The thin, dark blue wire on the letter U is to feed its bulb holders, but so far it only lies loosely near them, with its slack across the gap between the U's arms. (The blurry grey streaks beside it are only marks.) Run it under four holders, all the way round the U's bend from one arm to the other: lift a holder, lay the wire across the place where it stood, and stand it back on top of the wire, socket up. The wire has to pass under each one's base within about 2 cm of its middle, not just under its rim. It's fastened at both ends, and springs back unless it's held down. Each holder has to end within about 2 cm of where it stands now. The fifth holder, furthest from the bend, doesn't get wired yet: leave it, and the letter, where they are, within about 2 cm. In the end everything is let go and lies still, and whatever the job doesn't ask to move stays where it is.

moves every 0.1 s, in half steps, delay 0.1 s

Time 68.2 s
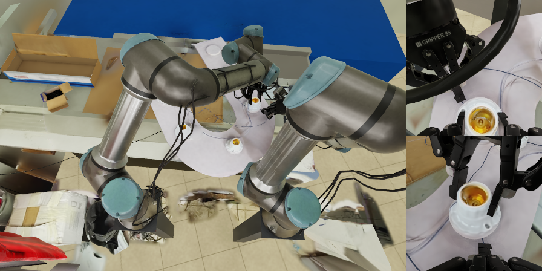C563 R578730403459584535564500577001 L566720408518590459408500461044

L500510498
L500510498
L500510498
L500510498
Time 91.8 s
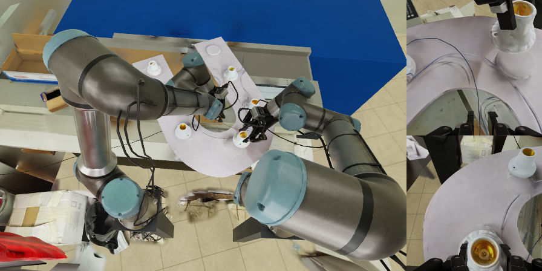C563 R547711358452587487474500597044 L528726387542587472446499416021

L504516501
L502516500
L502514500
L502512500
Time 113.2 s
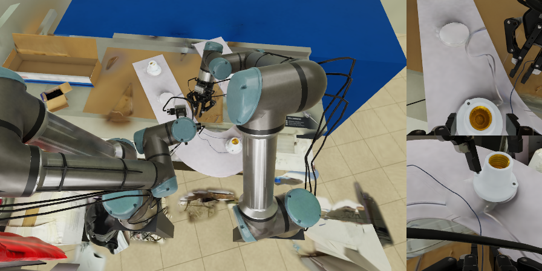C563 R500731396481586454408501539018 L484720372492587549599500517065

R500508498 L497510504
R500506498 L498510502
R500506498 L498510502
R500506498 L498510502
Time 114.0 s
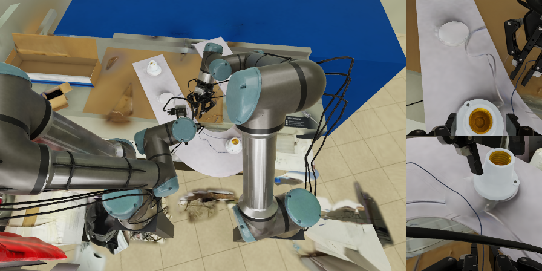C563 R500732395481586454408501539018 L484722373492587549599500517065

R498502498 L498504500
L498504500
L498502500
L498502500
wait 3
R500502498500500500482 L500500500500498500460
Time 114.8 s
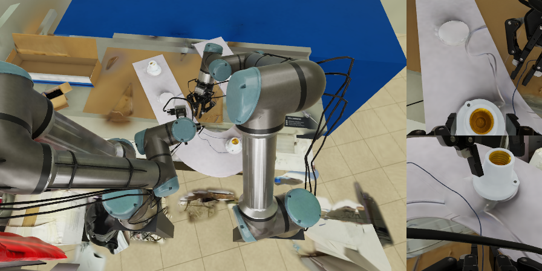C563 R500732395481586454408501539018 L484722373492587549599500517065

R500502498500500500482 L500500500500498500460
R500502498500500500482 L500500500500498500460
hold
R503500496500500500494 L502498500500500500460
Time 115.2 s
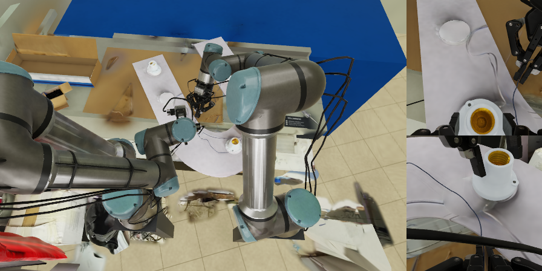C563 R500732395480586454408500539004 L484722373491587549598500518051

L502498500500500500460
L502498500500500500460
L500500500500500500460
R498494498500494500500 L500488498
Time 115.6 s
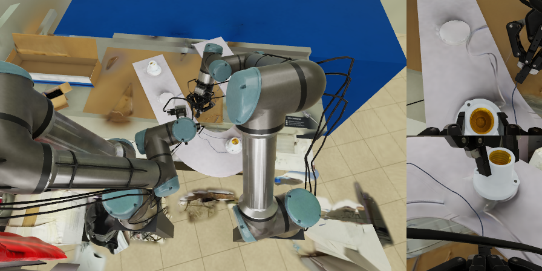C563 R500732395481587454408500539001 L484722373491587549598500518044

R497490496500490500500 L501476496
R495486495500484500500 L501466494
R494482497500480500500 L503458492
R492480497500478500500 L503454492
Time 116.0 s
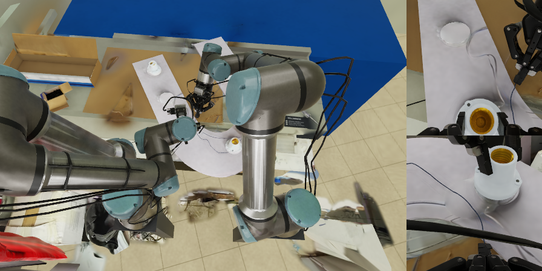C563 R499732395482587453407500536001 L484720372491587549598500518044

R492480497500478500500 L503452492
R494484497500482500500 L501462494
R489482494500482500500 L501470492
R481478491500480500500 L502478488
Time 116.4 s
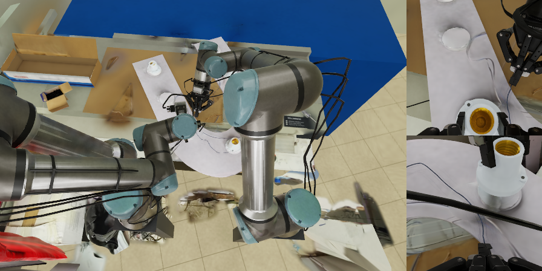C563 R498730394486586452404500528001 L484715371491587549598500518044

R473476488500476500500 L504482486
R470472486500474500500 L504486484
R472474486500476500500 L504488486
R470474484500476500500 L504488486
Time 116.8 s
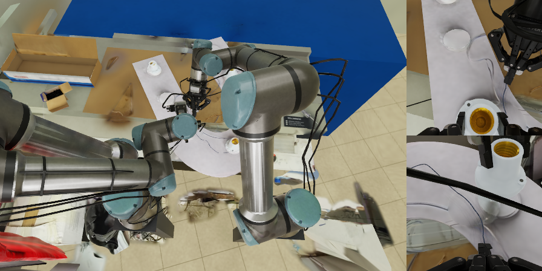C563 R496727393490586451402500519001 L485712370491587549598500518044

R470474484500476500500 L506488485
R468474484500474500500 L506488485
R466472483500472500500 L506488485
R470474486500476500500 L504488486
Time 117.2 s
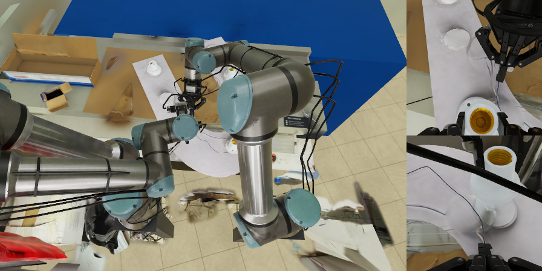C563 R492724391495586450400500509001 L485711368491587549598500518044

R468482484500472500500 L503492490
R466492483500468500500 L501494494
R470496486500472500500 L501498496
R470502486500470500500
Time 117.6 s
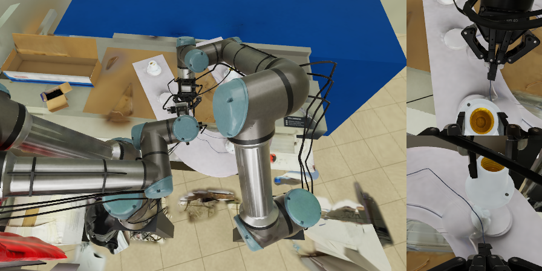C563 R488722389501586450400500497001 L486710367491587549598500518044

R472502486500470500500
R472504486500470500500
R474504486500472500500
R473504488500474500500
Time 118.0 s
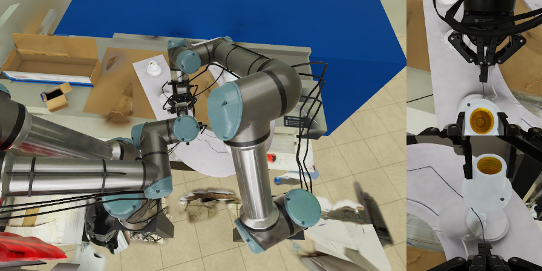C563 R484722387507586450401500485001 L486710366491587549598500518044

R477504489500476500500
R479502491500478500500
R483502492500482500500
R487504494500482500500
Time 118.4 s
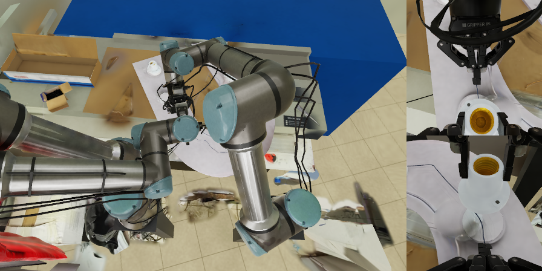C563 R481723385512586451403500475001 L486710366491587549598500518044

R489508494500484500500
R492510497500484500500
R492510497500486500500
R494510497500486500500
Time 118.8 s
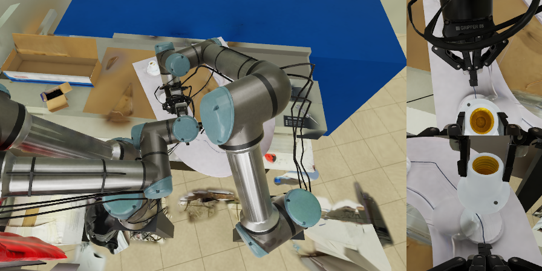C563 R480724385516586452405500468001 L486710366491587549598500518044

R494510499500488500500
R496508499500490500500
R496508499500490500500
R496506499500492500500
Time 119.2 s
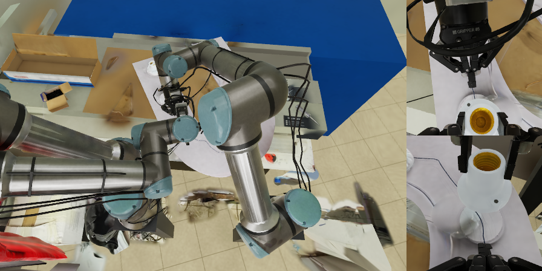C563 R479725384518586453407500464001 L486710366491587549598500518044

R496506499500492500500
R496506499502492500500
R498506500502492500500
R498506500502492500500
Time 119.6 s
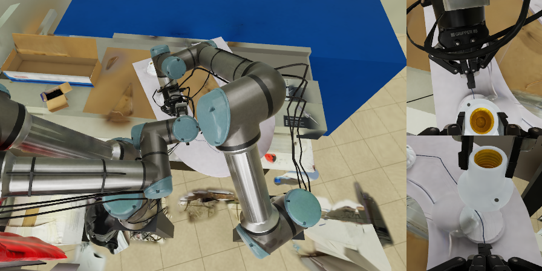C563 R479726384520586454408500461001 L486710366491587549598500518044

R498506500500492500500
R498506498500492500500
R498506498500492500500
R496506497500492500500
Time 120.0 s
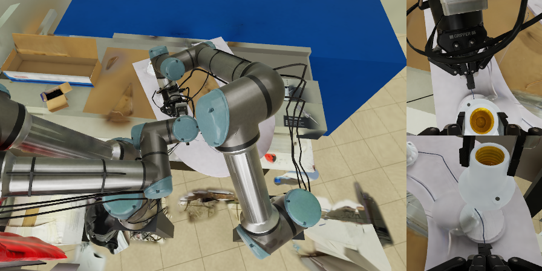C563 R479727384521587455409500458001 L486710366491587549598500518044

R496506499500492500500
R496504499500494500500
hold
hold
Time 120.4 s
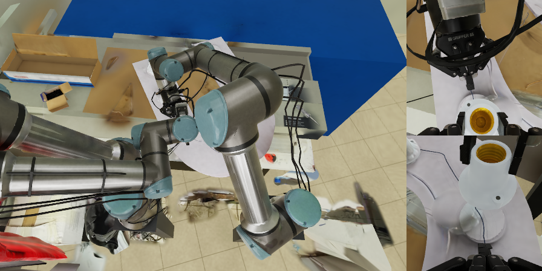C563 R478728384523587455411500455001 L486710366491587549598500518044

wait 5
L499508506
L496516512
R500502500 L496522518
L491528519
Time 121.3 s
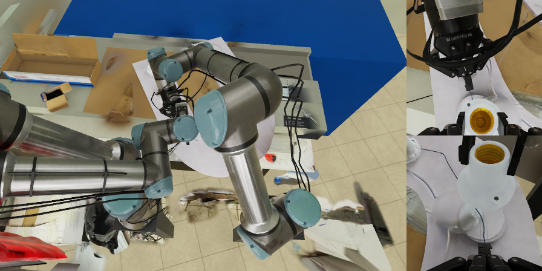C563 R478728384523587455411500454001 L486710367491587549598500518044

L491528519
L491528519
L494526517
L494524515
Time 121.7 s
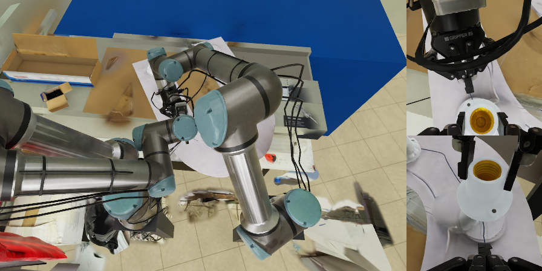C563 R478728384523587455411500454001 L485713369491587549598500518044

L494522513
L494518511
L494516511
L495516509
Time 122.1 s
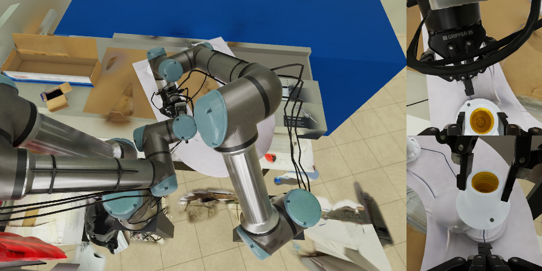C563 R478728384523587456411500454001 L485716371491587549598500518044

L495514509
L495514507
L497512506
L497512504
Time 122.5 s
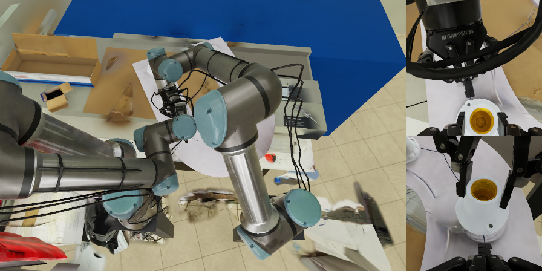C563 R478728384523587455411500454001 L484717372491587549598500518044

L498512502
L498510500
L498510500
L498510500
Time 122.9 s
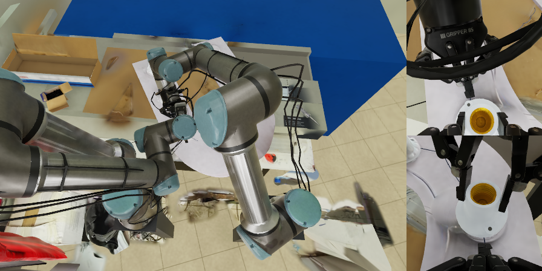C563 R478728384523587455411500454001 L484719373491587549598500518044

L498510500
L498510500
L498510500
L498510498
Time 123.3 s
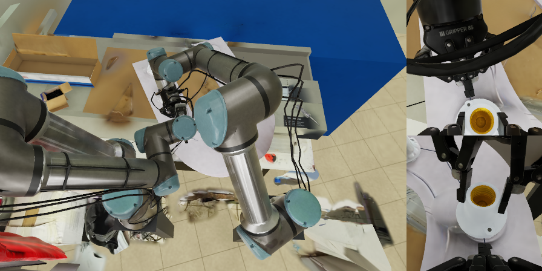C563 R478728384523587455411500454001 L484720373491587549598500518044

L498510498
L498510498
L498510498
L498508500
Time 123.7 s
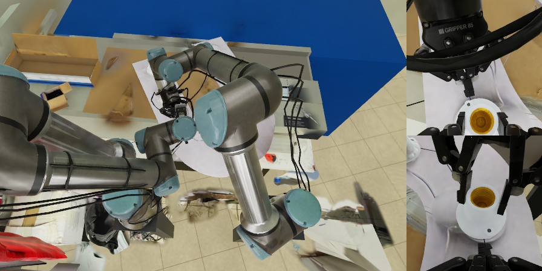C563 R478728384523587455411500454001 L484721373491587549598500518044

L498506500
L498504500
hold
hold
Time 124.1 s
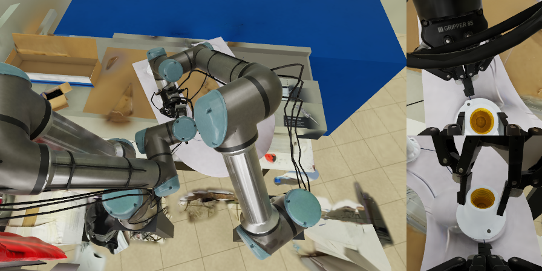C563 R478728384523587455411500454001 L484721373491587549598500518044

hold
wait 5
L500500500500502500522
L500500500500502500522
L500498500500500500522
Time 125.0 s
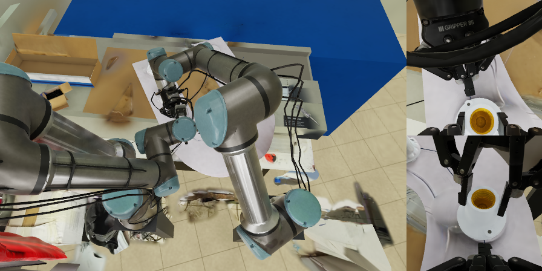C563 R478728384523587455411500454001 L484721373491587549598500518044

L500498500500500500522
R500500500500500500518 L500494500500500500522
R500500500500500500518 L502490500500500498508
R497460508500500500518 L503456492
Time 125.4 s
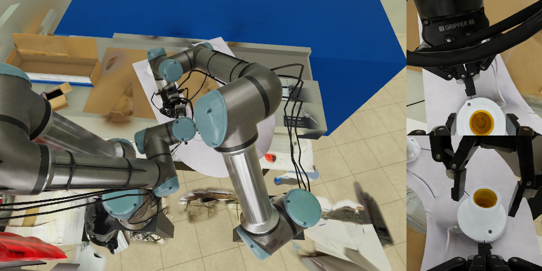C563 R478728384523586455411500454001 L484722373491587549598501517065

R494422513500500500518 L506422485
R524386519500500500506 L497388465
R553360523 L487366450
R584350523 L476352434
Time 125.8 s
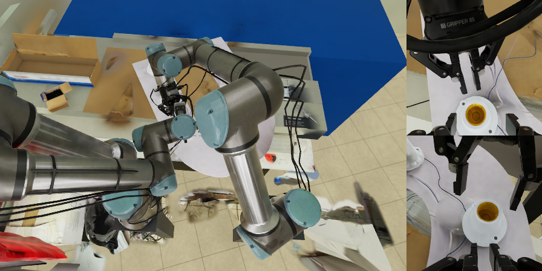C563 R478721385523586455411500454019 L484714371491587549598500517065

R574382518 L477384446
R584380517 L471380442
R593376516 L470378439
R605364518 L467364433
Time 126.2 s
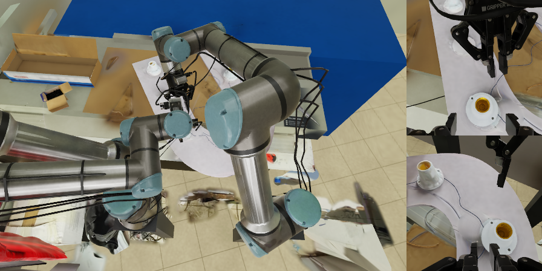C563 R488706387523586455411500454019 L481699363491587549598500517065

R614352519 L463354427
R589384516 L469384441
R593380514 L468382439
R565414511 L475416458
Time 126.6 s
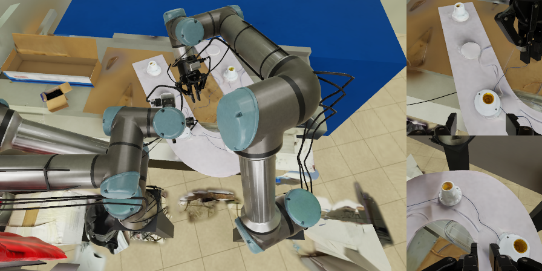C563 R500690389523586455411500454019 L478683355491587549598500517065

R547440508 L484440472
R527464506 L490464485
R514480504 L495480493
R508488503 L499490496
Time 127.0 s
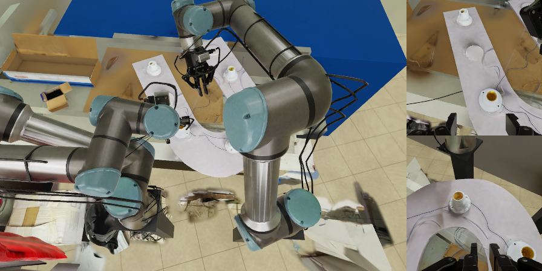C563 R506682390523586455411500454019 L475675351491587549598500517065

R504492503 L500494498
R502494502 L500496498
hold
hold
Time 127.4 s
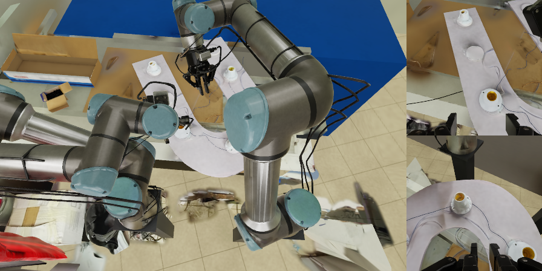C563 R507681390523586455411500454019 L475674351492587549598500517065

hold
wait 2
R494514501500508500500 L503512506
R489524505500516500500 L507522511
R485534506500524500500 L508534515
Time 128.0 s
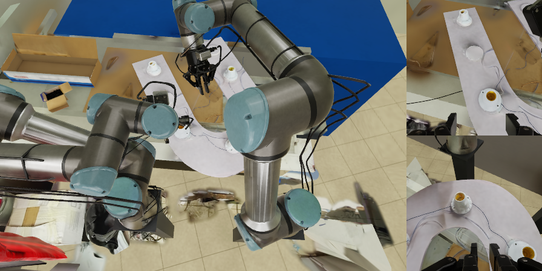C563 R507681391523587455411500455019 L475674351492587549598499517065

R485538506500526500500 L508534515
R485544506498530500500 L508538517
R483546508498532500500 L508540517
R483548508498534500500 L510542519
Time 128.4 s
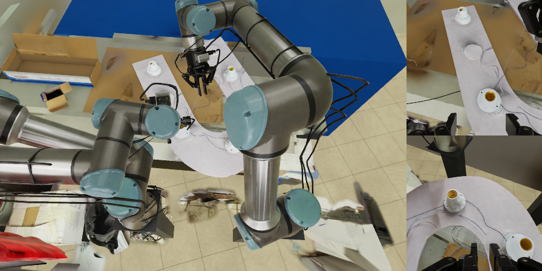C563 R505684391518587454407500464019 L476678353492587549598499517065

R483544508498530500500 L508538517
R483544508500530500500 L510540517
R483546508500530500500 L510540517
R481548508500532500500 L510542519
